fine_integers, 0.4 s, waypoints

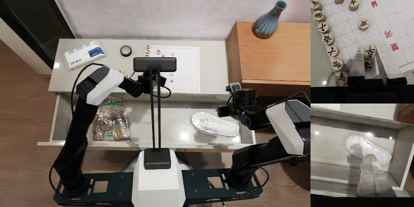R 236 -318 371, 48 4 -88, 9 -100 0, 0. L 429 -28 330, 64 -32 -70, -45 -90 0, 24. Camera -27 -2 1230, 32 0 -95, -4 -100 -1
23585,-31840,37085,-30219,-1337,-7681,0,42907,-2794,33021,26746,-6308,11203,2358

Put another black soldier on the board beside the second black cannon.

23585,-31840,37085,-30221,-1345,-7697,0,43111,-4262,32596,26735,-6287,11242,1584
